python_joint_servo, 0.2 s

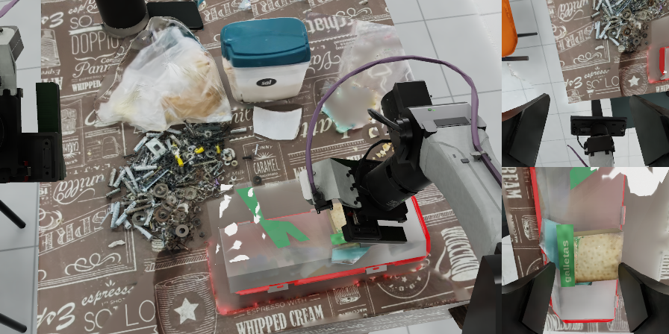R joints 7 101 76 -67 -30 -94, 302 -140 91, -10 49 -87, 98 18 -1, 69. L joints 12 86 110 -87 5 9, 279 277 312, 47 1 -88, 2 -100 0, 87. Camera -1 -1 868, 45 3 -89, 1 -100 -2
right.servo_j([0.124, 1.771, 1.322, -1.165, -0.520, -1.639])
right.gripper.move(0.069)
left.servo_j([0.203, 1.498, 1.928, -1.512, 0.088, 0.163])
left.gripper.move(0.087)

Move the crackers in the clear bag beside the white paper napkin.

right.servo_j([0.138, 1.790, 1.281, -1.112, -0.521, -1.626])
right.gripper.move(0.061)
